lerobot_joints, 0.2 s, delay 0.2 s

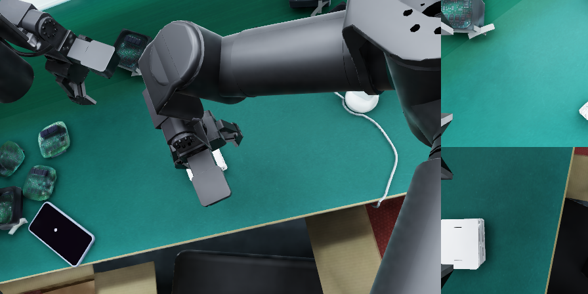R joints 92 -158 -69 -100 26 -33 62, 326 -16 95, 0 0 -100, -45 90 0, 91. L joints -61 49 -72 -101 -21 29 -86, 468 227 133, 0 1 -100, -94 34 0, 84. Camera 156 -200 730, 27 25 -93, 7 -97 -24
{"right_j1.pos": 91.7, "right_j2.pos": -157.5, "right_j3.pos": -68.6, "right_j4.pos": -99.5, "right_j5.pos": 25.8, "right_j6.pos": -33.0, "right_j7.pos": 62.2, "right_grip.pos": 85, "left_j1.pos": -61.4, "left_j2.pos": 49.4, "left_j3.pos": -72.3, "left_j4.pos": -100.8, "left_j5.pos": -20.5, "left_j6.pos": 29.0, "left_j7.pos": -86.1, "left_grip.pos": 79}

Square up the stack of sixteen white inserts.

{"done": true}
